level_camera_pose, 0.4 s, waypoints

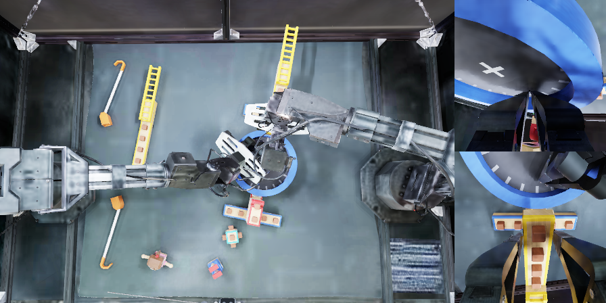R 109 727 148, 2 100 4, -98 2 18, 31. L 85 791 107, 56 75 36, -68 17 71, 0. Camera 853, -1 99 11, 100 1 0
R527682287502600504402502518031 L521698277556575536432517571000

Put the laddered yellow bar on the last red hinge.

R527682287501600504402500518000 L518704276551579535429515569000
